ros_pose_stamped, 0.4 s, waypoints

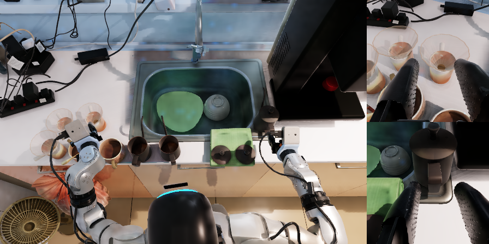R 280 -349 107, 85 -10 -51, -12 -99 -1, 37. L 372 296 177, 85 35 -39, 38 -93 0, 37. Camera 11 -5 862, 44 -4 -90, -14 -99 -3
right_pose: {position: {x: 0.2802, y: -0.3491, z: 0.1073}, orientation: {x: 0.868, y: -0.056, z: 0.493, w: 0.024}}
right_gripper: {position: 0.0373}
left_pose: {position: {x: 0.3723, y: 0.2963, z: 0.1772}, orientation: {x: -0.819, y: -0.161, z: -0.540, w: 0.108}}
left_gripper: {position: 0.0370}

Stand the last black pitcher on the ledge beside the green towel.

right_pose: {position: {x: 0.3166, y: -0.3518, z: 0.0735}, orientation: {x: 0.867, y: -0.052, z: 0.495, w: 0.024}}
right_gripper: {position: 0.0377}
left_pose: {position: {x: 0.3723, y: 0.2961, z: 0.1771}, orientation: {x: -0.819, y: -0.161, z: -0.540, w: 0.108}}
left_gripper: {position: 0.0381}
